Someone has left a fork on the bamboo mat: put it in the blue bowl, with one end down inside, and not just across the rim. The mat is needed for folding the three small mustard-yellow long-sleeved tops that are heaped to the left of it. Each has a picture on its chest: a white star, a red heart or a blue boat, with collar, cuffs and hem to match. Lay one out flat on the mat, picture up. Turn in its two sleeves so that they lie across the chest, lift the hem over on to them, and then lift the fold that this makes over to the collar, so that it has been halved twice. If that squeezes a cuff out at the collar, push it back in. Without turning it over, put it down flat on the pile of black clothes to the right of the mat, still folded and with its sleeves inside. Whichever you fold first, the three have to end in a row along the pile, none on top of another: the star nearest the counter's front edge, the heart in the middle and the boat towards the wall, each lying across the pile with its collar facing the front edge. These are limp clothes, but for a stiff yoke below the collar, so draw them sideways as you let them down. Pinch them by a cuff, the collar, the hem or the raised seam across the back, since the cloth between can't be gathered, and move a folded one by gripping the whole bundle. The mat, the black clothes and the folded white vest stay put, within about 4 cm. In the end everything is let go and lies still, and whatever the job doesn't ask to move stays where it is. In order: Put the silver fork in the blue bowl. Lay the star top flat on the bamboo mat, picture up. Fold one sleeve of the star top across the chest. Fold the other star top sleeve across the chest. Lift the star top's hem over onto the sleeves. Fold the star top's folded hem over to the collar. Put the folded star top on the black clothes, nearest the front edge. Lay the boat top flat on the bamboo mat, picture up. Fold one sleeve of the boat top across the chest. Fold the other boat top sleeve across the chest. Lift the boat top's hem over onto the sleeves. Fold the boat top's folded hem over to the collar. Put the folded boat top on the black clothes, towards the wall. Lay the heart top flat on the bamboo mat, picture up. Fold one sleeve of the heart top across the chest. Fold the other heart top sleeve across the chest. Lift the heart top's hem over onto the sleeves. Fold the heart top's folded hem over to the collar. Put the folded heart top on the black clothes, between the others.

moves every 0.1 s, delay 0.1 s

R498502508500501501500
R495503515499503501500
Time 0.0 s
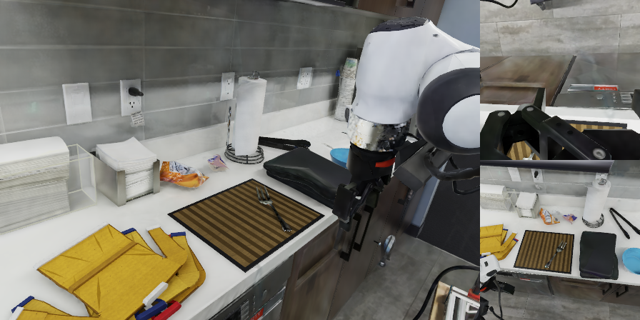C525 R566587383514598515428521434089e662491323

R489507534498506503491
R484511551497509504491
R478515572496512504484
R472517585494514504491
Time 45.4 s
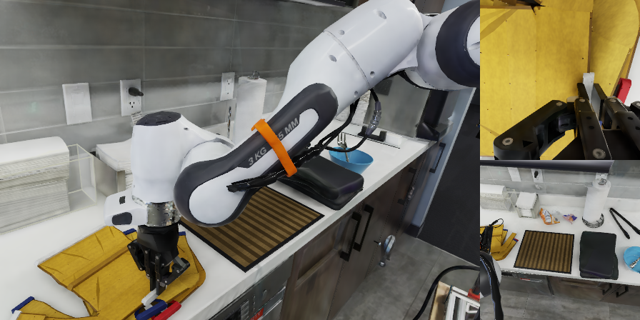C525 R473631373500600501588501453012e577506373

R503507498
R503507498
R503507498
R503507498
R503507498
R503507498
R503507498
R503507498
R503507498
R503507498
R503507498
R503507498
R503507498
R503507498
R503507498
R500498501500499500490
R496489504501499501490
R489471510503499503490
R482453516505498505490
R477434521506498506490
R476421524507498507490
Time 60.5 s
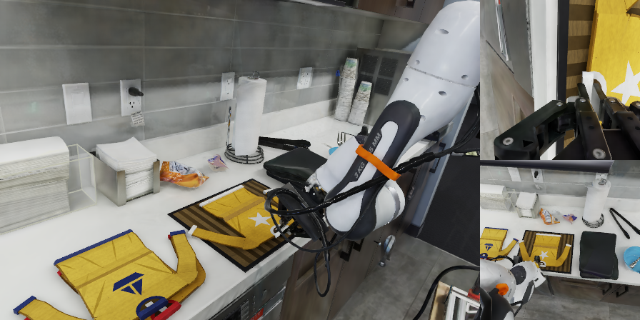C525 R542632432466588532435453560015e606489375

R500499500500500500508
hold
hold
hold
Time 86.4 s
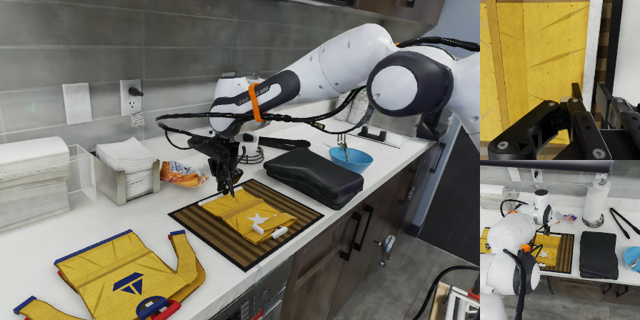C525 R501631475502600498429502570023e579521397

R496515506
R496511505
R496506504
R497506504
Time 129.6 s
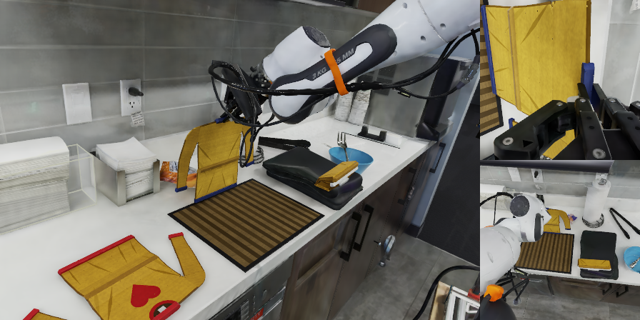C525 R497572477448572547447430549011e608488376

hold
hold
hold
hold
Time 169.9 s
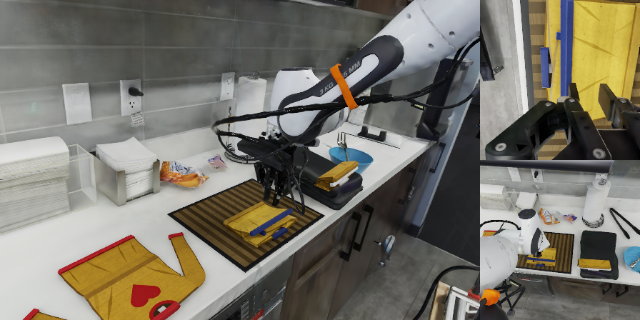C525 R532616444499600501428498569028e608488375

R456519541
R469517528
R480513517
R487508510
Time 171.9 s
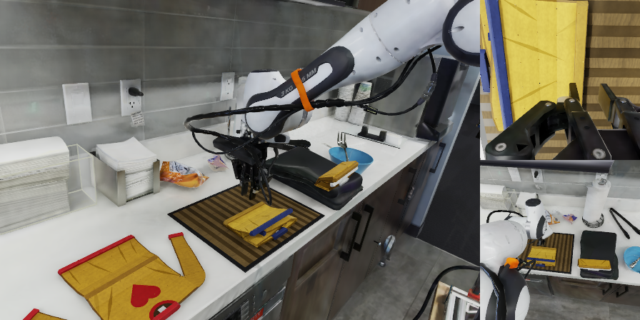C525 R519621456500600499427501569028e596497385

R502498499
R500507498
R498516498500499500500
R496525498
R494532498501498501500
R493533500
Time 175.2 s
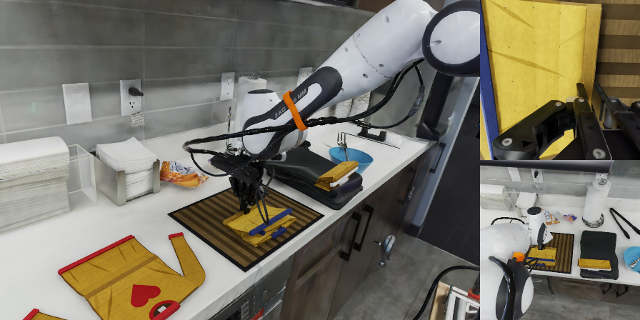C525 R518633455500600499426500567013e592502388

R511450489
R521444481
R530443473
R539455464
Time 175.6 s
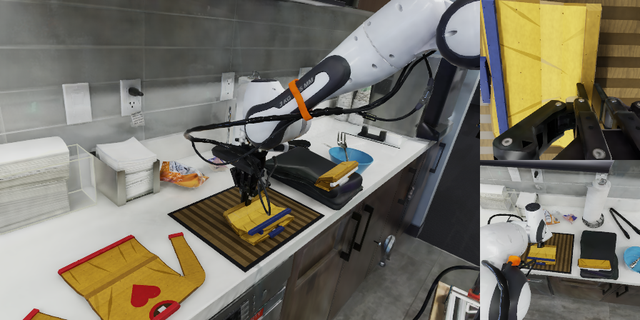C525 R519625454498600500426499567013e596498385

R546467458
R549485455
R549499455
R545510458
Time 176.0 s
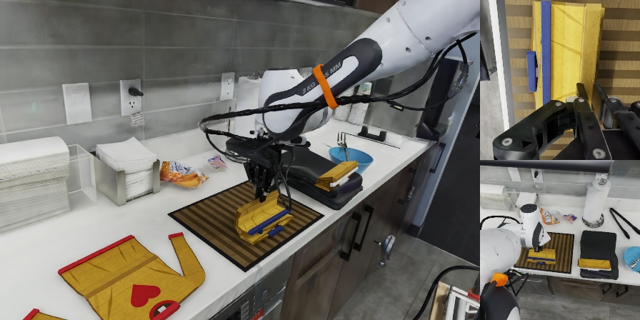C525 R529618445499600499426500567013e604490378

R542517462
R537514466
R532509470
R523500479
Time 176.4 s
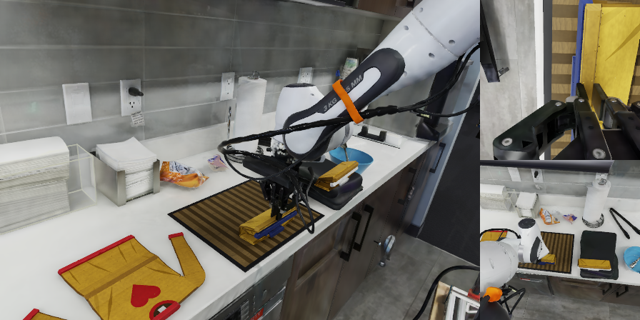C525 R539625436500600499426500567013e609487373

R517496485
R511494490501500500514
R508494493500500499510
R506494495500500499510
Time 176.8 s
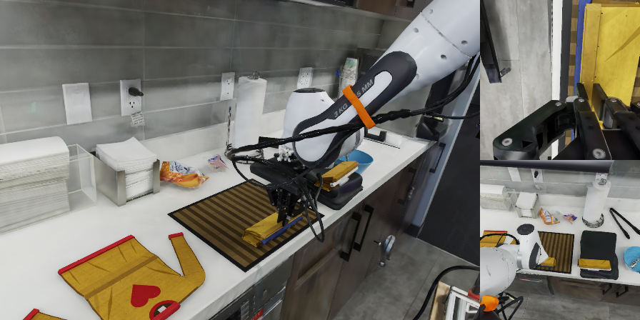C525 R542625432499600499426500567017e611486371

R505494497
R503494498
R503495499
R502497500
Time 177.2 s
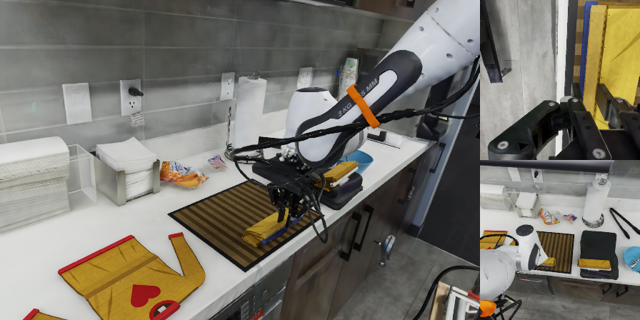C525 R543624431499600499426500567023e612485370

R502499500
hold
hold
hold
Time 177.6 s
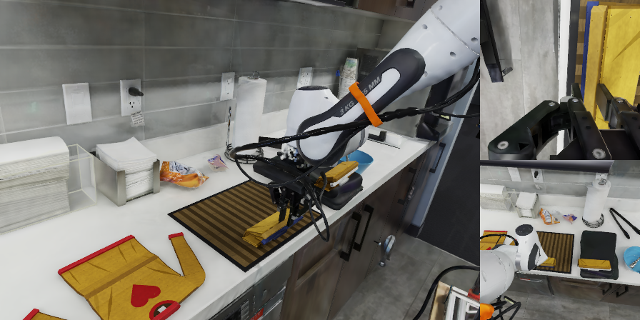C525 R544624431499600499426500567023e613485369

R499493502
R499484502
R497480502501501501507
R496478502502501502507
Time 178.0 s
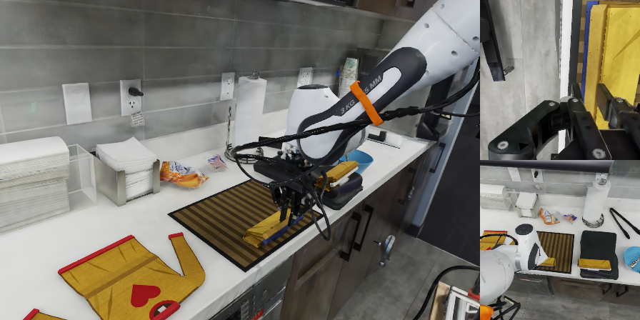C525 R544622431500600499426501567024e614485369

R495483501504501504520
R496489500505500505515
R497494499506500507526
R497496500507500508518
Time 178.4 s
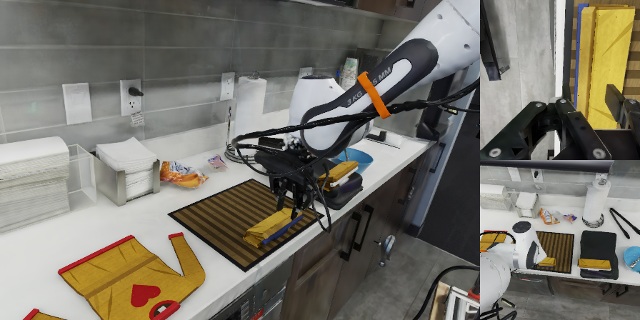C525 R543617431497600502426497567043e617483366

R498497500507500508529
R497496500508501508524
R497496500508501509530
R496496500508501509521
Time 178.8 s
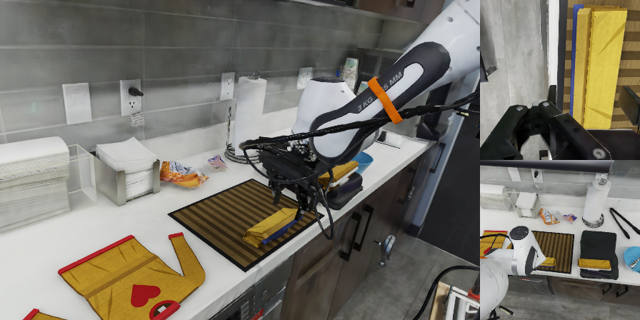C525 R543617431491599508426488566072e619482364

R497497499506500507513
R498497500504500505505
R498497500502500503500
R498498501502500502500
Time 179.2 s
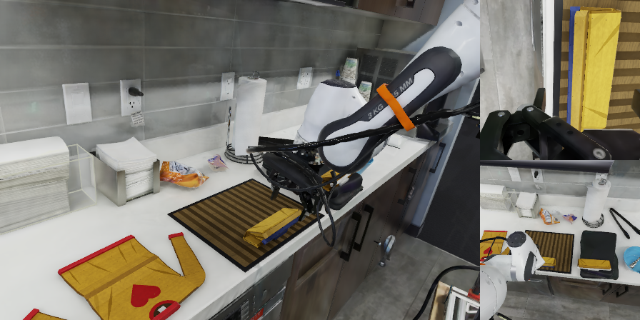C525 R542616431486598512427482566089e621482362

R497498502
R498499502
R498499501
hold
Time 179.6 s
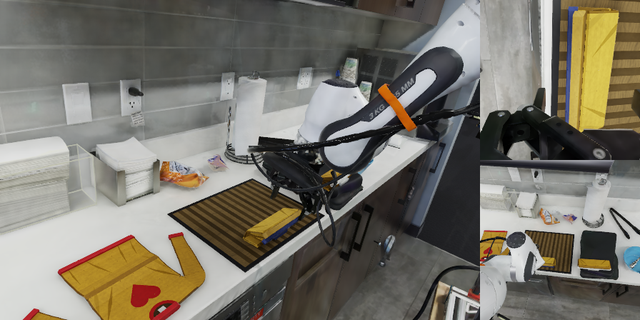C525 R542616431485598513427480565089e621482362

hold
hold
hold
hold
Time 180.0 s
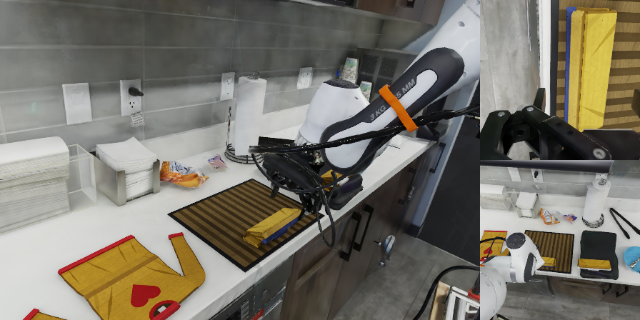C525 R542616431485598514427479565089e621482362

R499507505
R498514510500498500500
R496526512
R495536514
R494544514
R492548514
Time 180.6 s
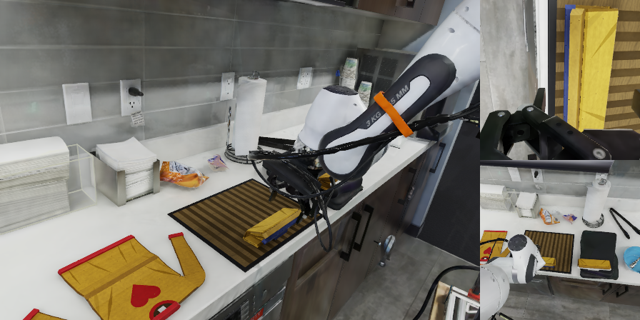C525 R541620432484598515428478566089e618483365

R491544514
R491539515
R492527514
R493517513
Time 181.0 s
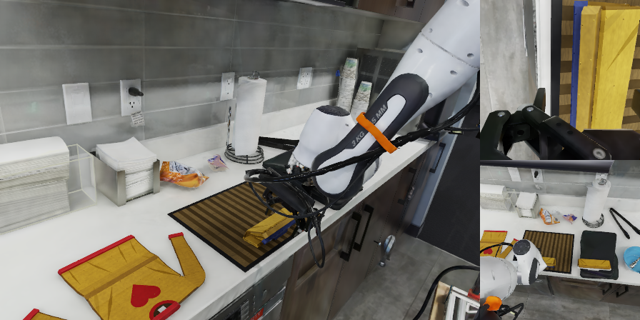C525 R540631433484598514428479566089e611486372

R495510511
R496506510
R497505509
R498505508
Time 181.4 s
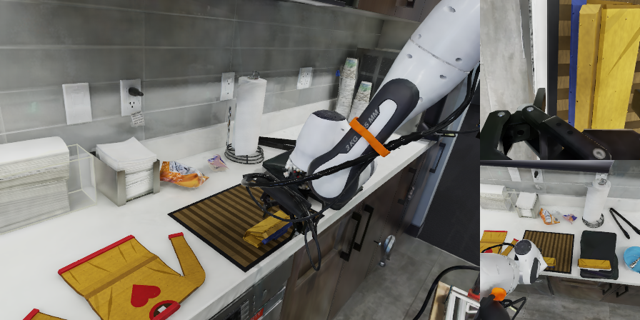C525 R539633434484598514428479566089e608488374

R498505507500498500460
R499505505499499500460
R499504503499500500460
R499502501499501500460
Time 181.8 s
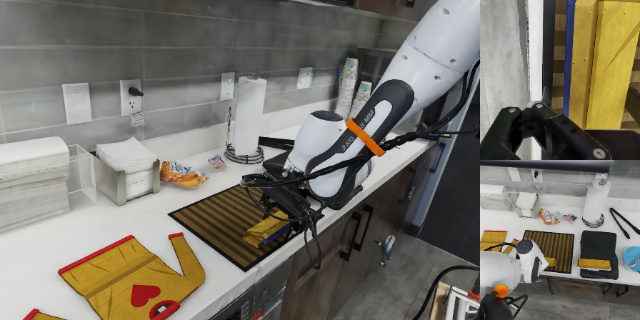C525 R539634437484598514426479564072e607488375

R501502498499501500460
R504503494499501499460
R504504494498501499460
R504504494498501499460
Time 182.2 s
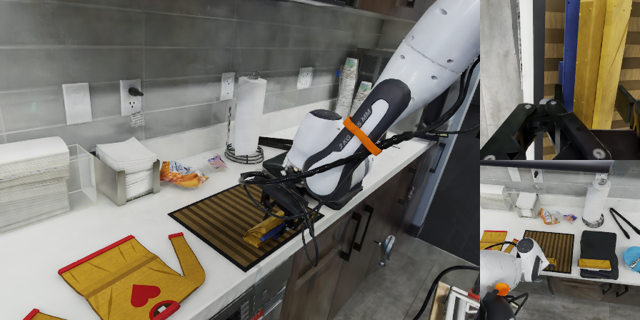C525 R538633438483597515426478564057e606489375

R504504494499501499460
R504504494
R504504494
R504504494
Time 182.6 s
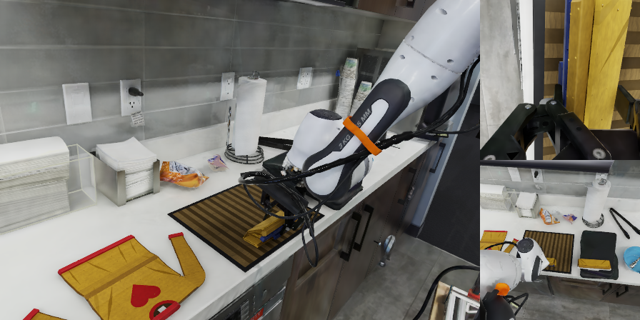C525 R538633438483597515426478564056e607488375

R504504494
R504504494
R504504494
R504504494
R504504494
R504504494
R504504494
R504504494
R504504494
R504504494
R504504494
R504504494
R504504494
R504504494
R505494495
R505484497
R506462499
R506439503
R506418508
R508406511
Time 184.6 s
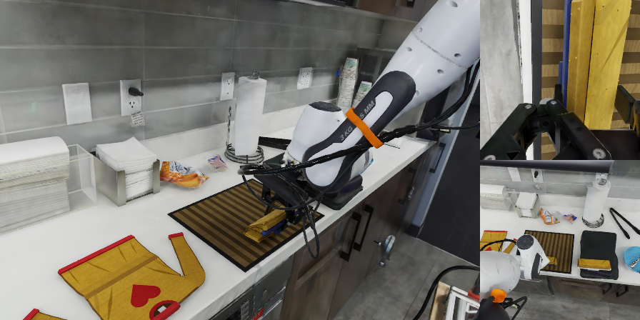C525 R538627439485598514426479564056e610487373

R513412520
R517423529
R522446547499502500490
R525465561
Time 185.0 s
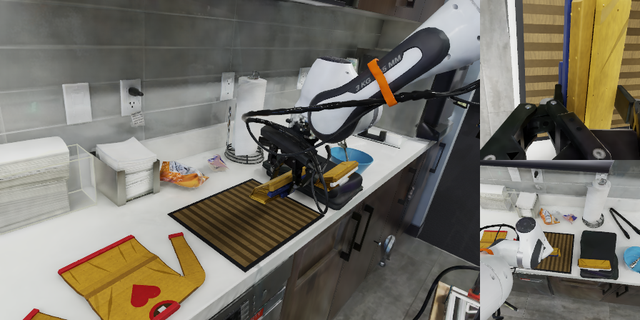C525 R540603447484598515427478564056e621482365

R526482575498503500490
R524492583498503499490
R522498588498503499490
R519501590499503499490
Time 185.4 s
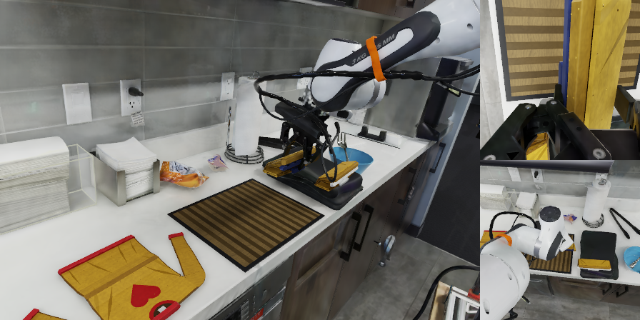C525 R549597468484597515429478566056e620484370

R517501591499503499490
R517499592499503499490
R517498593498503499490
R517496594498503500490
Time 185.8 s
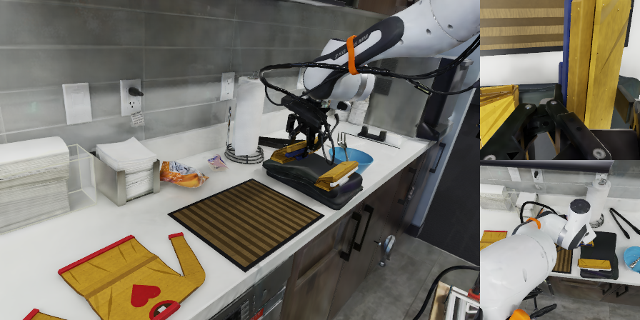C525 R557598494485598516431478569056e613490383

R516496592499503500490
R516495591499503500490
R510499575
R505501561
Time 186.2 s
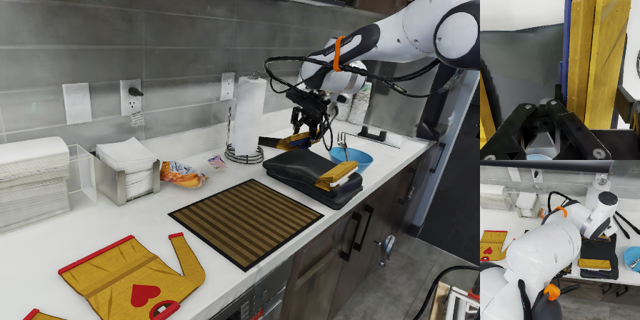C525 R564598519485598515433479571056e608500399

R498509542
R494514527
R491519517
R491520511
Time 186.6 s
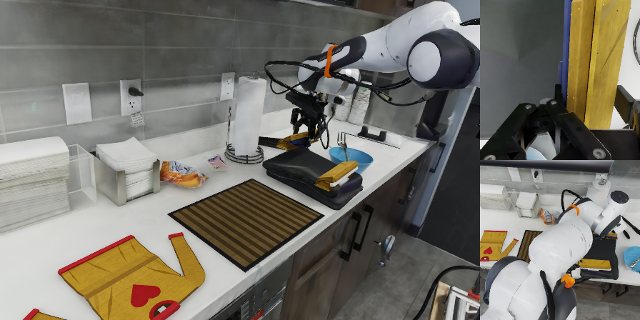C525 R566604531486598515433480572056e606510409

R492518509
R493516509
R494514509
R494513509
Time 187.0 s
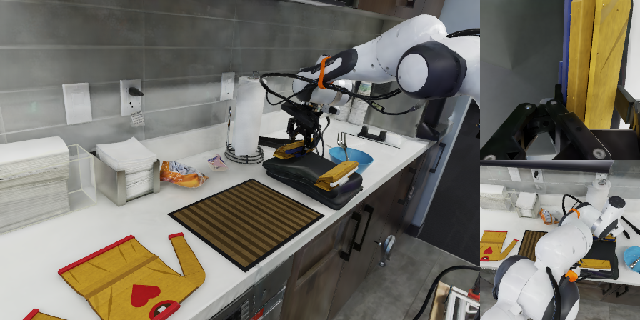C525 R564614532487598513433481572056e604515412

R495505509
R495498507
R496494506
R496494505
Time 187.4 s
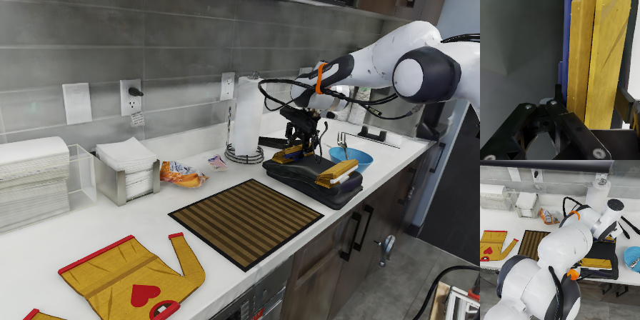C525 R564617533487598514433481572056e604518414

R496494505501502501514
R496494505501502501514
R497495504501502501514
R498496503501502501508
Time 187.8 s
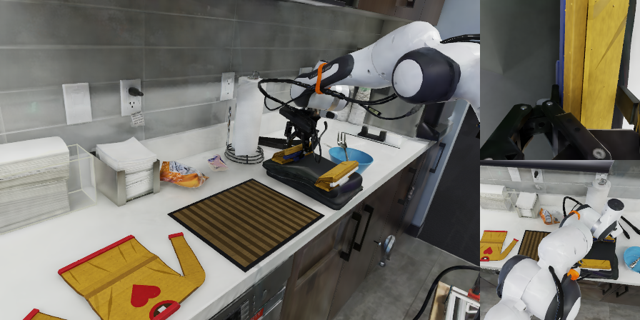C525 R563617534486598514433480571066e604518414

R499496501
R500497500
R500498499
hold
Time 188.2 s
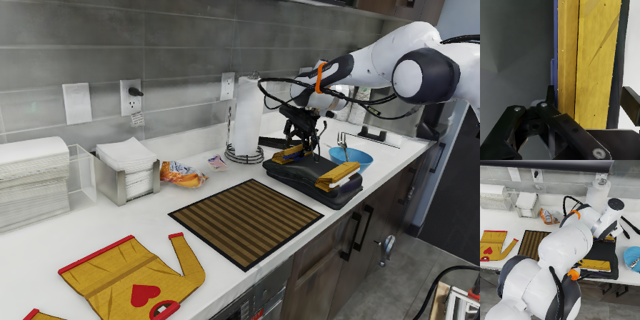C525 R563616535485598515434479572070e604518414

hold
hold
hold
R501499498
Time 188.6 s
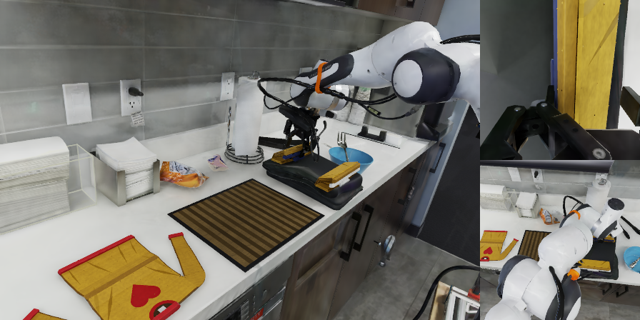C525 R563616535485598515435479573070e604518414

R501499498
R501499498
R501499498
R501499498
R501499498
R501499498
hold
R501500498
R501501498
R501501498
hold
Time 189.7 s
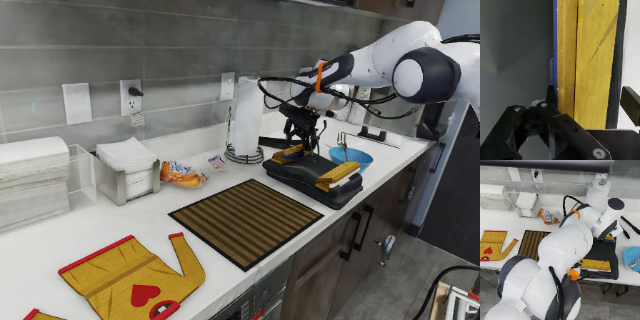C525 R563616535485598515435479573070e604518414

hold
hold
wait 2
R501489499
R502479498
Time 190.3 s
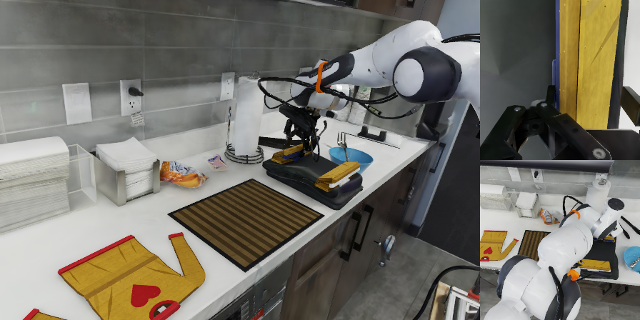C525 R563616535485598515435479573070e604517413

R504461496
R506447492
R507445487
R507447483
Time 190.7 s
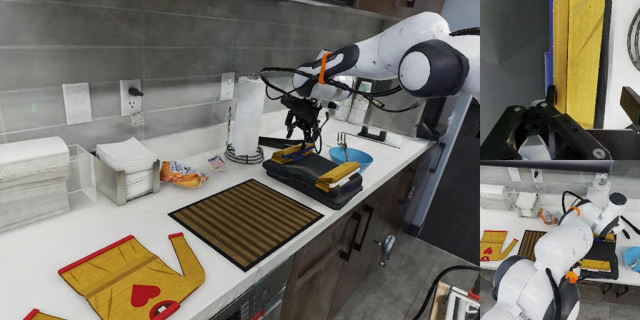C525 R563605535485597517434477572070e605513411

R500465472497500498500
R493481463496499497500
R480496443495499496493
R470504428495498496493
